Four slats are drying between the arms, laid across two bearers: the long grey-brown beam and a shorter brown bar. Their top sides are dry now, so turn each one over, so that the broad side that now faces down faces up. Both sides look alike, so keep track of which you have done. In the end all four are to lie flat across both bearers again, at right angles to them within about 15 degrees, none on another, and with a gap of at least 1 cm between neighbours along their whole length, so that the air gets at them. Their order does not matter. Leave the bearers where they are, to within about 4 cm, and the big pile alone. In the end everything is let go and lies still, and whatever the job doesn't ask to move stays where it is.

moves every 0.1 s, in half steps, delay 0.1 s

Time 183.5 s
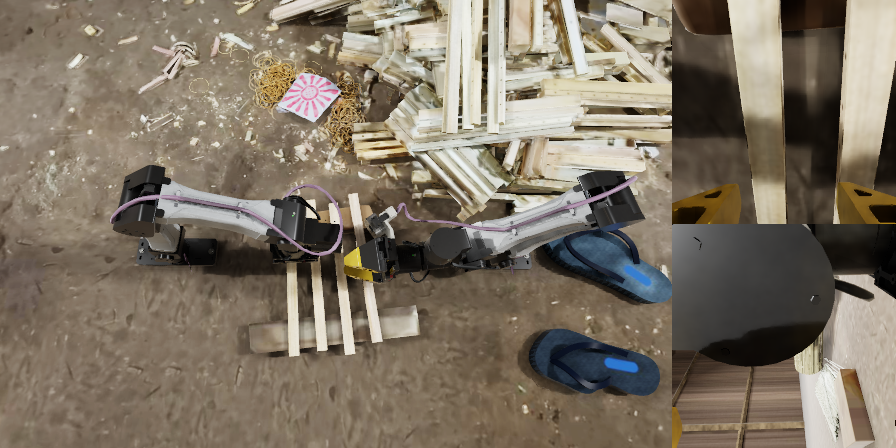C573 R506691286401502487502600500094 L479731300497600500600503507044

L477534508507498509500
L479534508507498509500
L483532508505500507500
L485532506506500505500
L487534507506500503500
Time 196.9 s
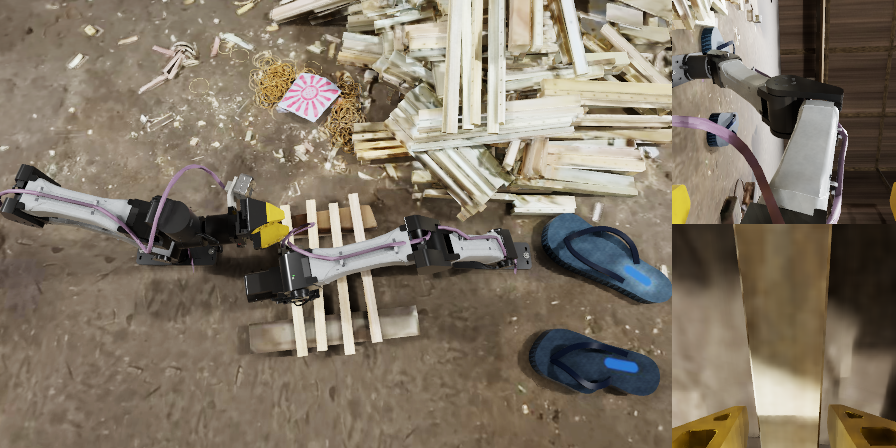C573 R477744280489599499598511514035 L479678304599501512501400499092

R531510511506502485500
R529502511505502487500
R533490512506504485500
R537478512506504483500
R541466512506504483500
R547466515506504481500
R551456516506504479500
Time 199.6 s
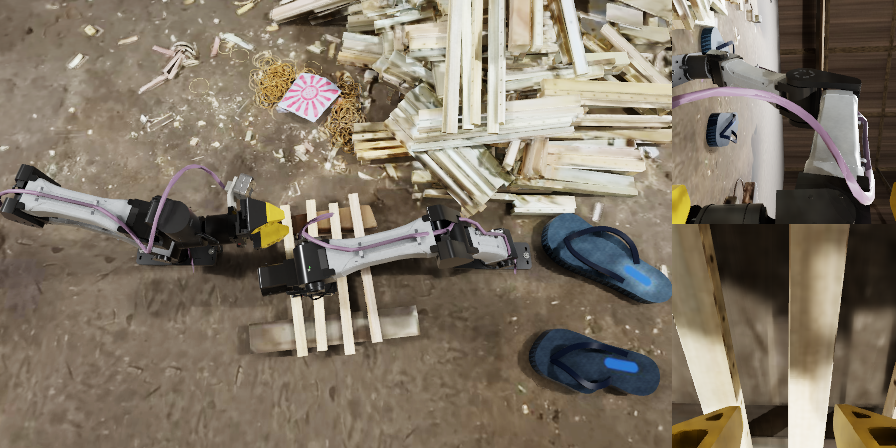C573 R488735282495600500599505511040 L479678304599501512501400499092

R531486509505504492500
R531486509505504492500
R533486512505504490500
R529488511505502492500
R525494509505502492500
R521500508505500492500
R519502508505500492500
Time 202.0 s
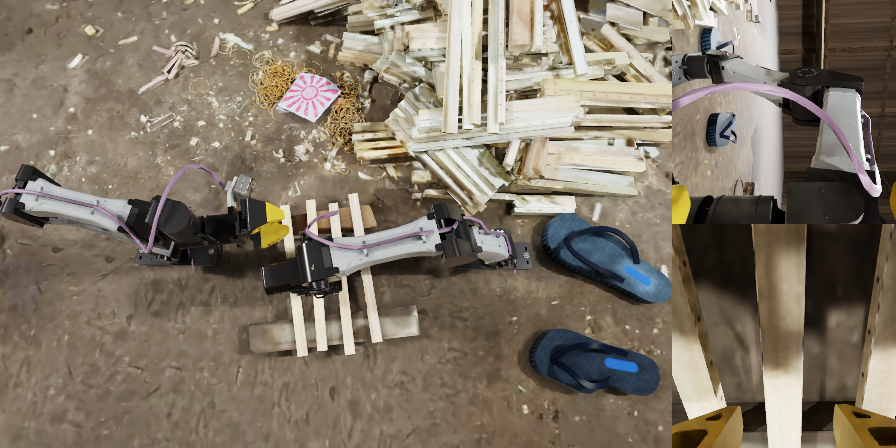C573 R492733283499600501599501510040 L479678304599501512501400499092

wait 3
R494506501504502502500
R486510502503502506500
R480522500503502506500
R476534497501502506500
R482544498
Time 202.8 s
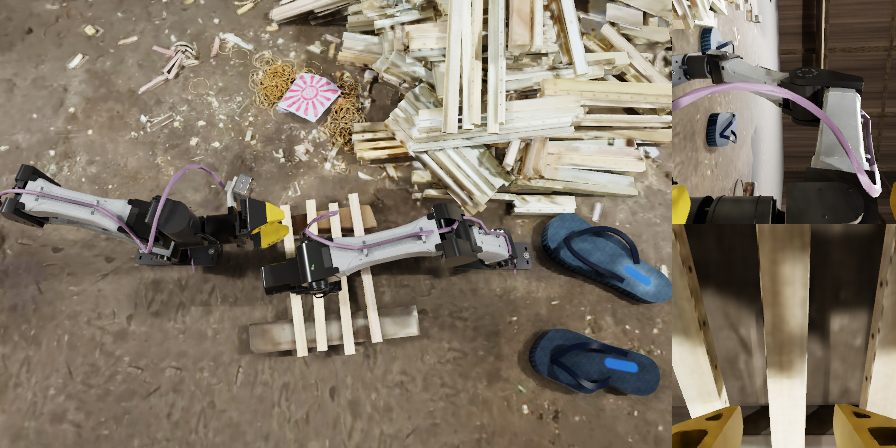C573 R491733284497600502599503510040 L479678304599501512501400499092

R488554499
R490556499
R488554497500500502500
R490558497
R494566497
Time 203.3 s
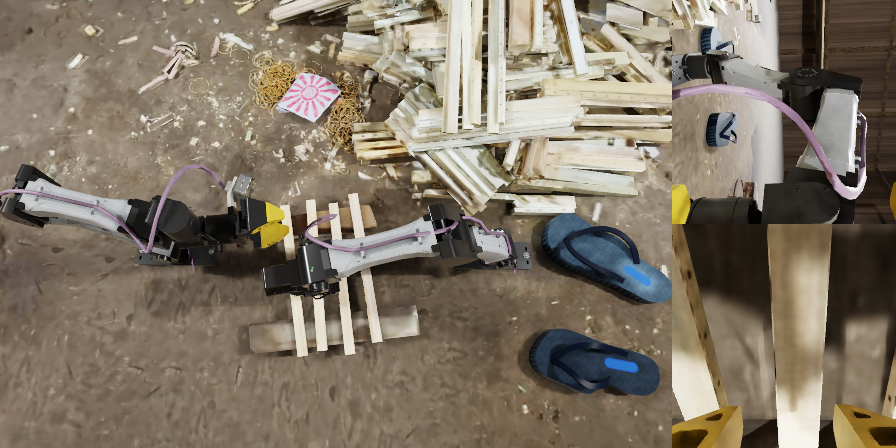C573 R490738284495600502599504510040 L479678304599501512501400499092

R496554498
R498540498502500500500
R496530498502500500472
R496524500500500500472
R496522500500500498485
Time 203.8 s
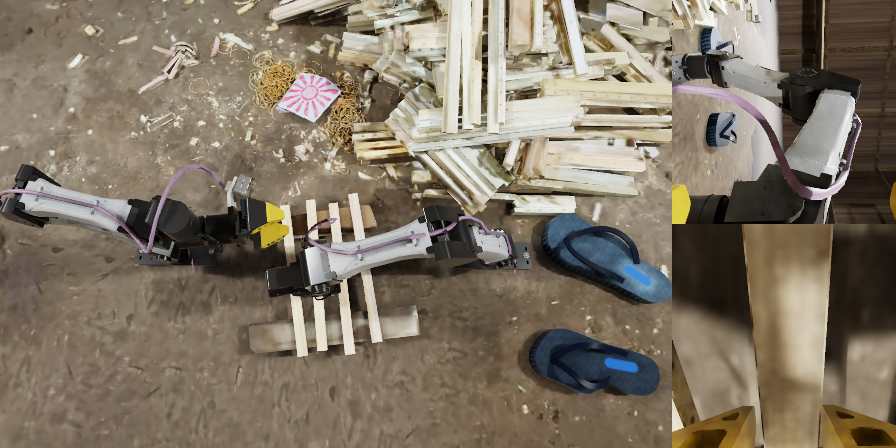C573 R491743284496600502599504509023 L479678304599501512501400499092

R498522500500500498491
R498522498500500498490
R498522498500500498490
R502512498
R506500499501500494490
R500478498500500500490
R492456497499500508490
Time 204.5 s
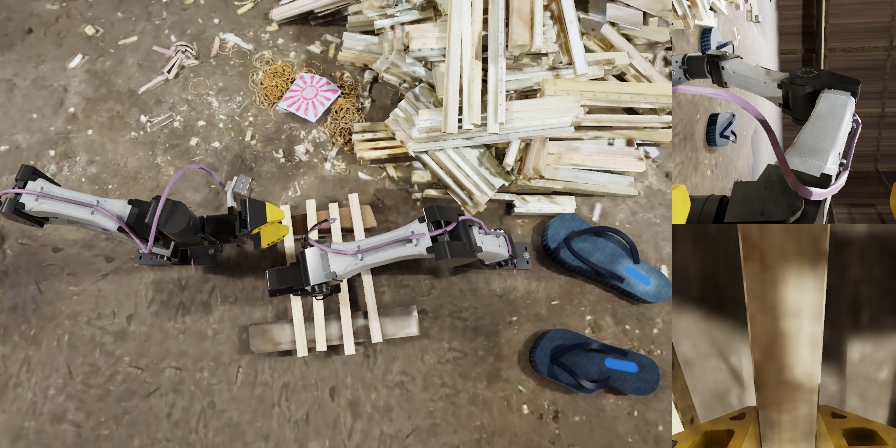C573 R491743284497600502600503509023 L479678304599501512501400499092

R476440495497500524490
R468426495496500538490
R464418494495498550490
R466426494494498558490
R468438495494498560490
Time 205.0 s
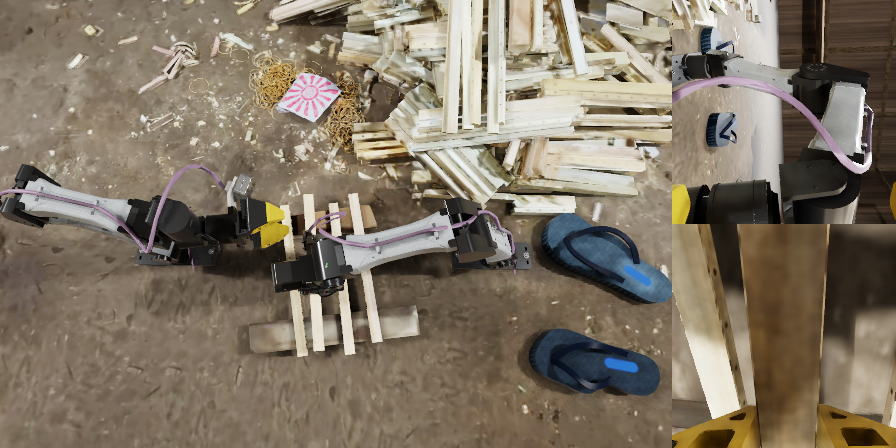C573 R490732284482598500598518509023 L479678304599501512501400499092

R468446495494498560490
R465444490493498562490
R461440490493496564490
R463434488493496564490
R463430486493496566490
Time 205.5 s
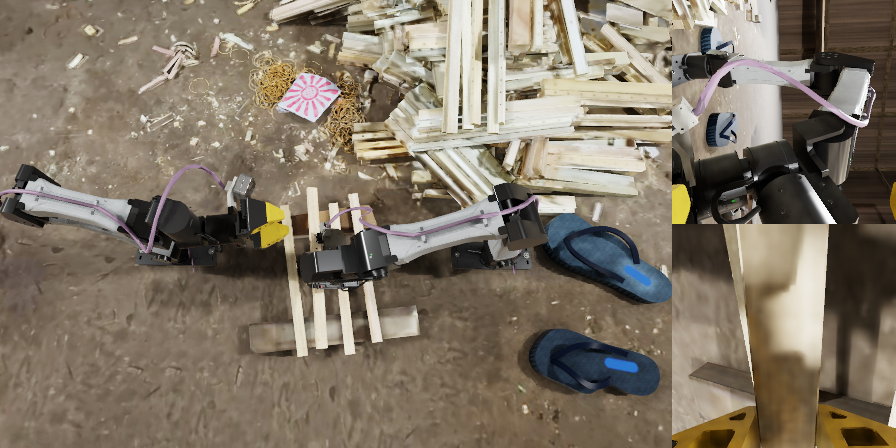C573 R492724285455589497589545508023 L479678304599501512501400499092

R465426486493494566490
R469424487493494568490
R469422489493494568490
R471418487494494570490
R473414487494494570490
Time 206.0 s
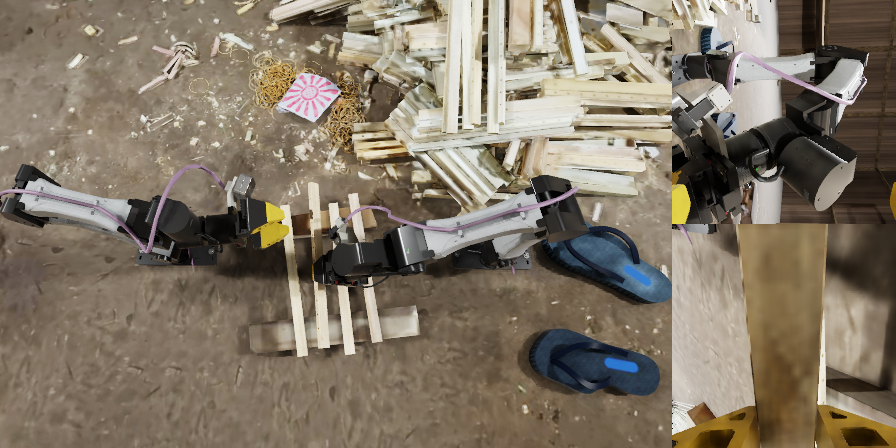C573 R493716286428570493569572505023 L479678304599501512501400499092

R477410487494494572490
R481406488494494574490 L506506501
R485402488494494574490 L510512501
R489398489494494574490 L522528500
R493394489494494576490 L532548499
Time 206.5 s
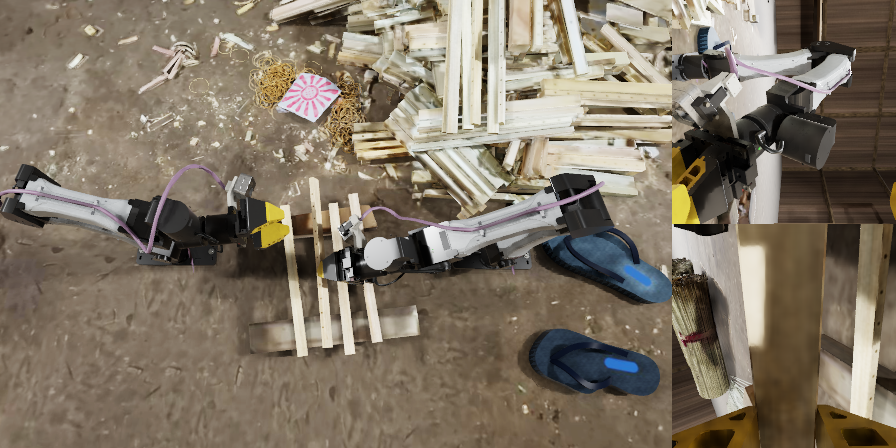C573 R494710286412547491547588503023 L479677304599500513500400500092

R499394490494496576490 L540566500
R505396490494496576490 L542568501
R505406490495496568490 L540556500
R507416493495496562490 L540546500499500494500
R505434492497496548490 L538536500499500492500
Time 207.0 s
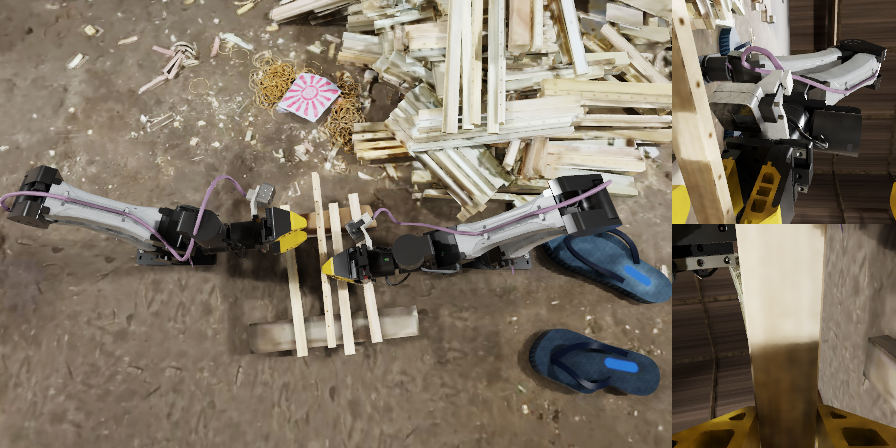C573 R496702286402519489519598500023 L488690304599505513505400499092

R503454492500496534490 L534528504499500492500
R501470490501496524490 L528522505499500492500
R499478492502496518490 L514512504499500492500
R499484492502496514490 L512514503
R499482490502496514490 L510516503
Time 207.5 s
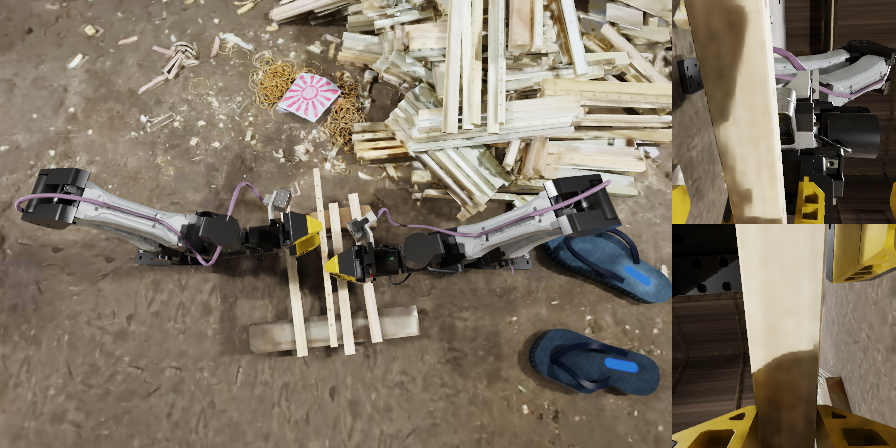C573 R497699286401508489508600499023 L495695304599502513502400499092

R499482490502496514490 L512522503
R499482490502496514490 L512524503
R499484490503496512490 L508520503
R499484490503496512490 L510516505
R499486490503496512490 L511512505
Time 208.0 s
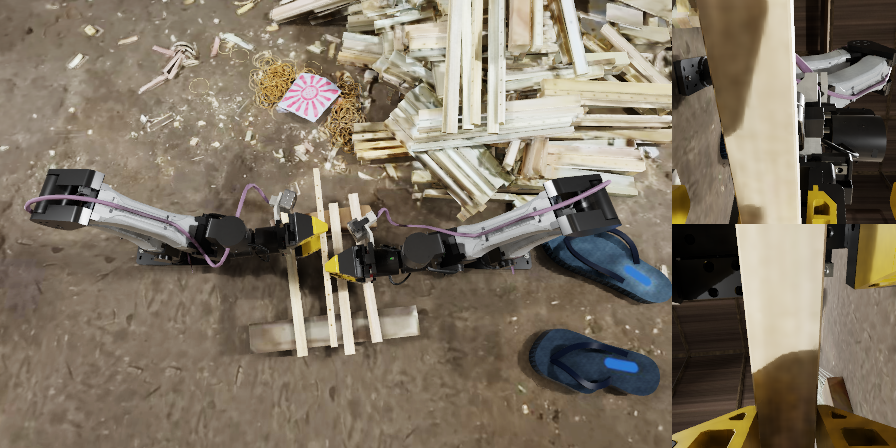C573 R497698286401507489508600499023 L498697304599501513501400500092

R499484492503496512490 L511510505
R499484492503496512490 L508506503
R499486490503496512490 L506500501
R499484490503496512490 L504498502
R499486490503496512490 L504498502
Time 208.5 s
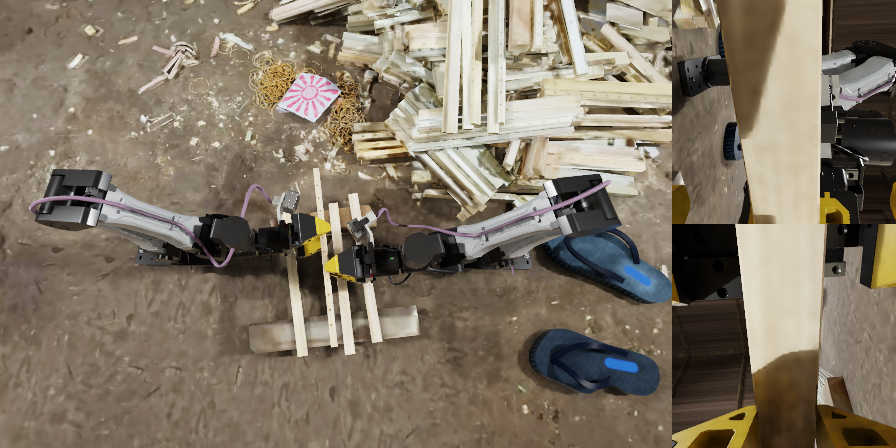C573 R497698286401507489508600499023 L499698304599501513501400499092

R499484490503496512490
R499486492503496512490
R499484490503496512490
R499486490503496512490
R499486490503496512490
R499484492503496512490
R499484492503496512490
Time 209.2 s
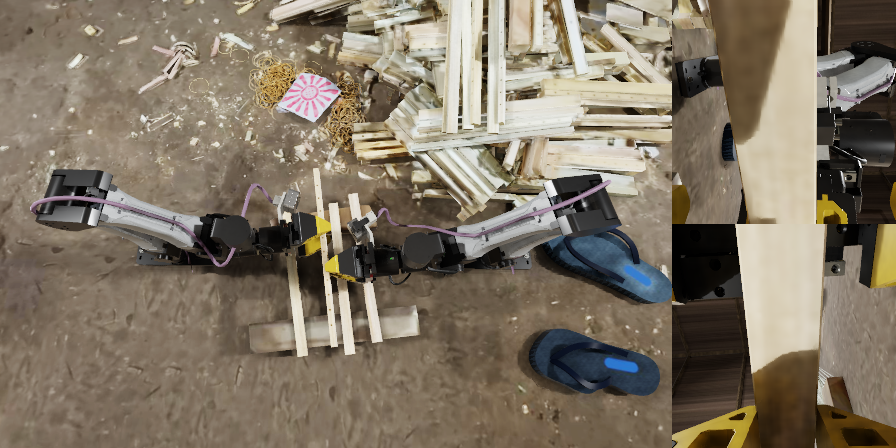C573 R497698286401507489508600499023 L499698304599501513501400500092

R499486490503496512490
R499486490503496512490
R497484490503496512490 L500500500500500500460
R499484490503496512490 L500500500500500500460
R499484490503496512490 L500502500500500500460
R499484490503496512490 L500502500500500500460
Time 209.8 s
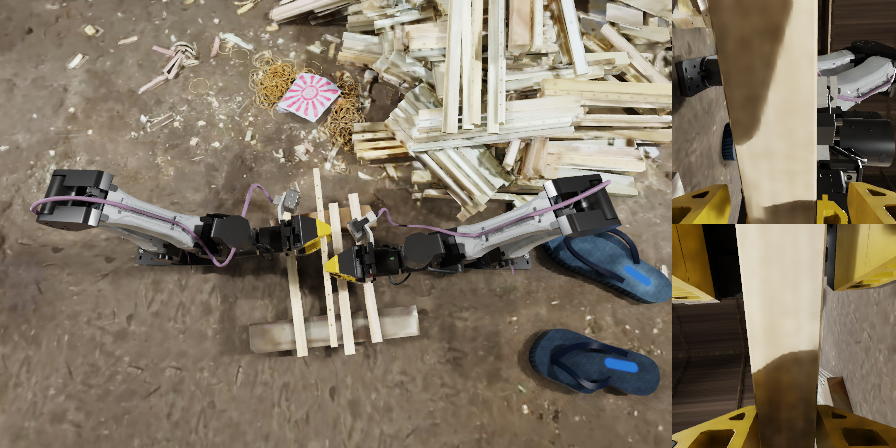C573 R497698286401507489508600499023 L499698304599501513501400500049

R499484492503496512490 L500500500500500500469
R499486492503496512490 L500500500500500500488
R499486490501496512490 L498500500500500500490
R499486490501496510490 L498500500500500500490
R499484490499496510490 L498500500500500500490
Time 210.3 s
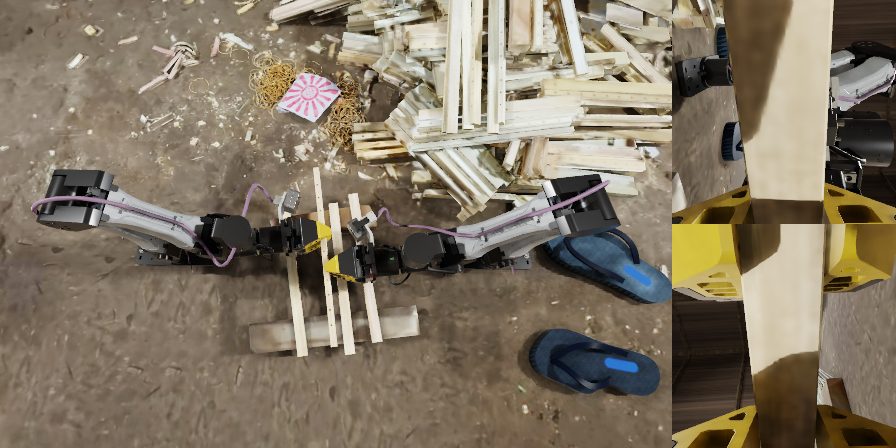C573 R497698286401507489507600500023 L499698304599501513501400500023

R499484490499496510533
R499484490499496510533
R499486492499496510522
R499486492499496510500
R499488492499496508500
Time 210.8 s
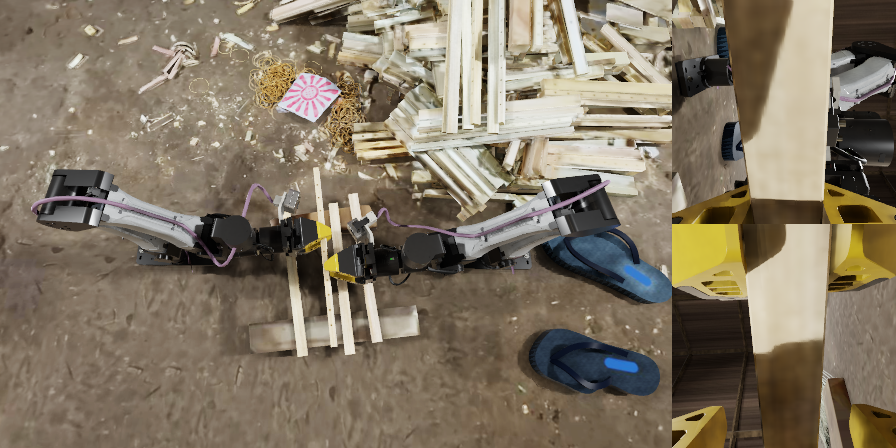C573 R497698286401506489506600500054 L499698304599501513501400500023

R499488492499496508500
R517488494499496508538 L496504500
R535486496501496508538 L492508501
R560476501499496508520 L484526500499500508490
R576460504499496508500 L478546500498500516490
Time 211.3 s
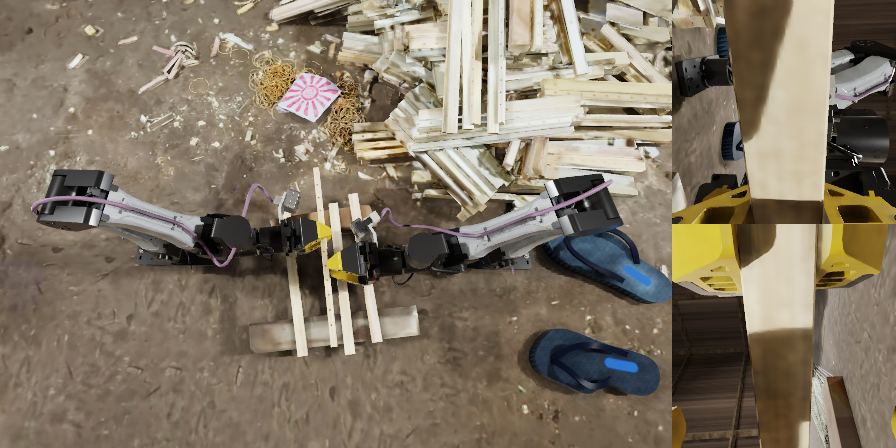C573 R500698286401506488506600500091 L499699304599501513501400500023

R568462505501498508500 L476550497498500518490
R560464505 L476564497497500528490
R556470504 L476576497496500538490
R548478503505498492500 L476574497496500538490
R544464505503498494500 L474572497495500544490
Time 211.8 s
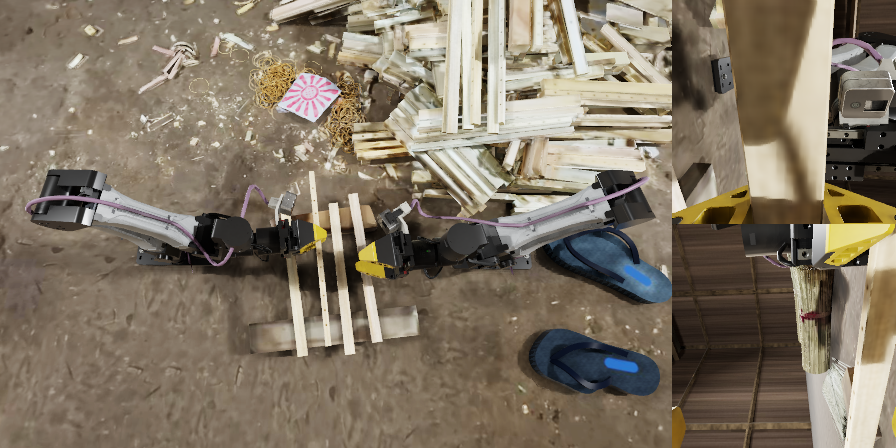C573 R514687288401499488499600499091 L496706305598513513513401501023

R536454504505498492500 L474568495495500548490
R528448501503498494500 L479554494495500542490
R526430501 L481548494493500544490
R524428501 L477554493492500551490
R516448500 L479544494493500542490
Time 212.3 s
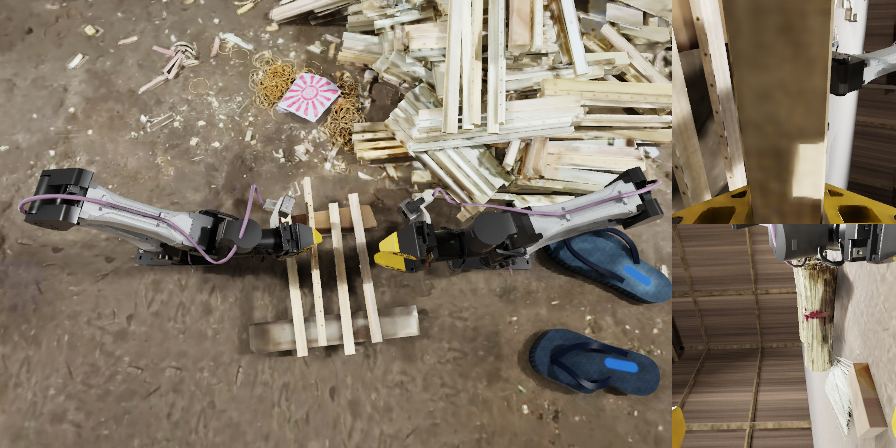C573 R521677290401501488501600499091 L493715305592537513537407503023

R512450499 L477546493493500546490
R510456499 L472556495494500552490
R508456499 L474560495494500560490
R506454499 L472566495493500564490
R502470496 L466574500493498568490
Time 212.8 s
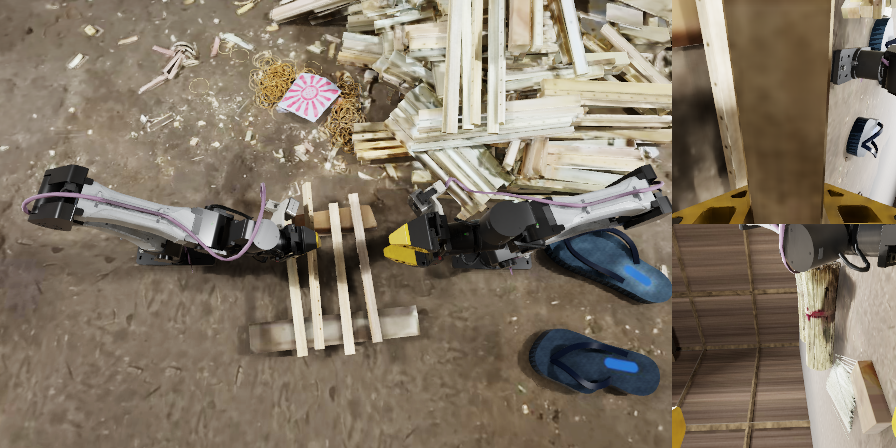C573 R524668291401503488503600500091 L492719303580559510559419505023

R500478496 L460576502492496570490
R500476496499496506500 L458572501492496570490
R500474496499496508500 L456568501492496570490
R501472494499496508500 L454566501492498570490
R501472494499496510500 L451564503492498570490
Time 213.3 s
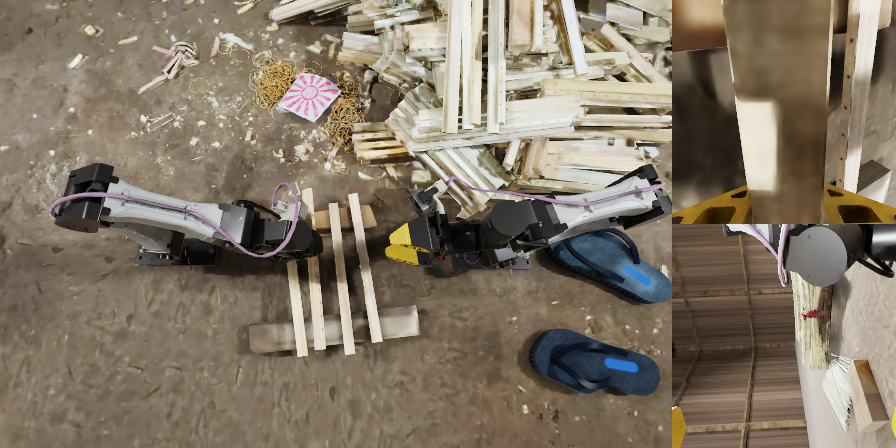C573 R524668291401505488505600500091 L491729303551586507585449509023

R501472494499496510500 L448562500494498572490
R501470494499496510500 L446558500494498572490
R501470494499496510500 L448556500494498572490
R501470494499496510500 L447554502494496572490
R501470494499496510500 L453550503495496564490
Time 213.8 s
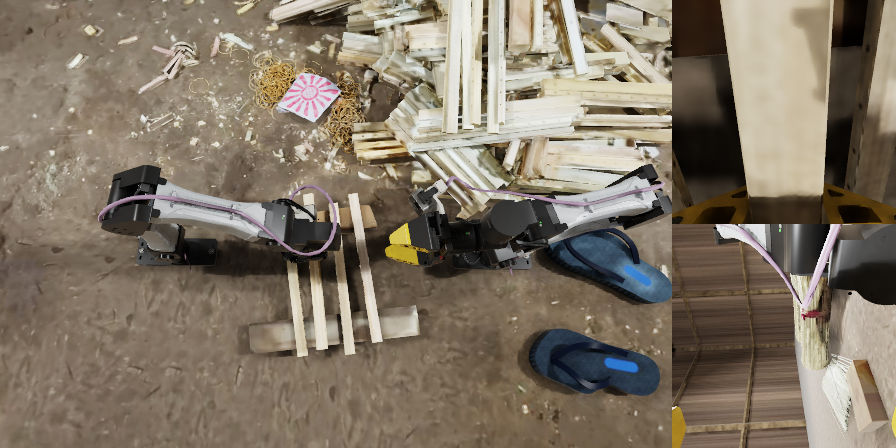C573 R524668291401505488505600500091 L490737303522598504597478511023

R501470494499496510500 L457546503496498556490
R501472494499496510500 L457540503497498544490
R500474496499498508500 L461534504500498534490
R500482496499498506500 L461526504501500526490
R498488498 L464520502502500522490
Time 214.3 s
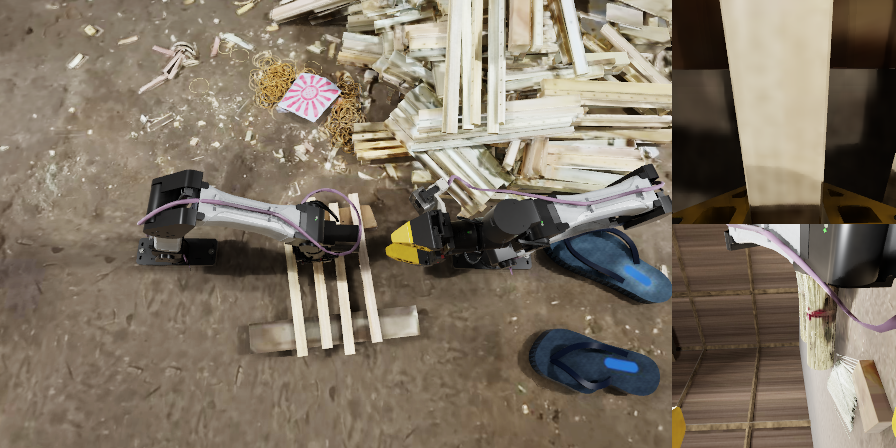C573 R525666291401503488503600500091 L491744303503600501599497513023

R498492498 L466514502502500520490
R498492498 L466512502502500520490
R498492496 L466512502502500520514
R498492498 L466512502502500520513
R498492496 L463512504502500520509
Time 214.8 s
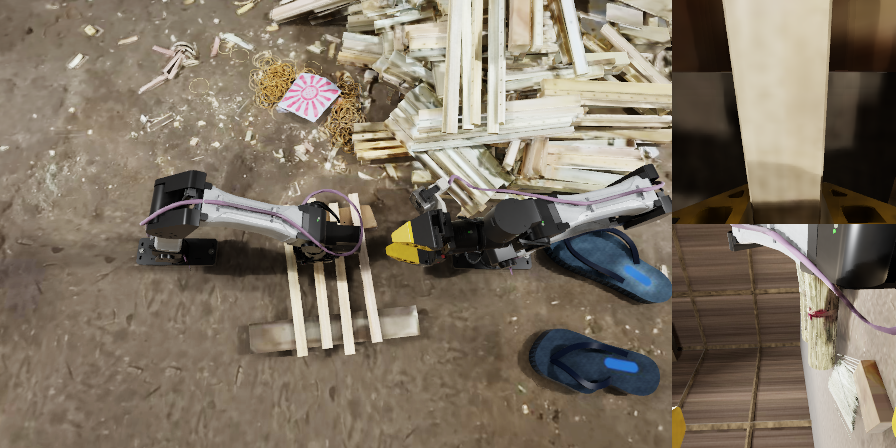C573 R525666291401502488502600499091 L491745303502600501599498513030

R498492496 L461512504502500520500
R498492496 L461514504502500520500
R498492498 L461514504502500520500
R498492498 L464506502502500520500
R498492498 L466498502500498520500
R498494500 L462484502499498524500
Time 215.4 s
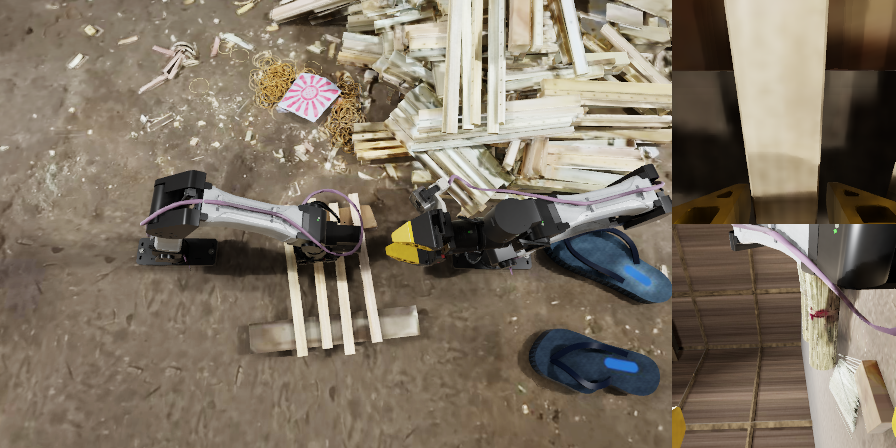C573 R525665291401502488502600499091 L491744303502600501599498513035

L457476503501498526500
L451468505501500530500
L445466504503500532500
L453452505503500530500
L459440504501500526500
